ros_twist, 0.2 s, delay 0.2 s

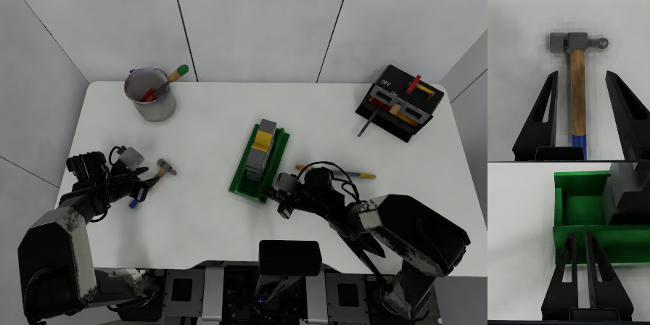R 254 3 39, 30 83 -47, 94 -35 -1, 11. L 290 321 56, 57 -42 -71, -59 -81 0, 43. Camera 8 42 824, 39 3 -92, 3 -100 -2

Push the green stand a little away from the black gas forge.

right_twist: {linear: {x: -0.001, y: 0.002, z: -0.005}, angular: {x: 0.00, y: 0.00, z: 0.00}}
right_gripper: {position: 0.011}
left_twist: {linear: {x: 0.000, y: 0.000, z: 0.000}, angular: {x: 0.00, y: 0.00, z: 0.00}}
left_gripper: {position: 0.044}
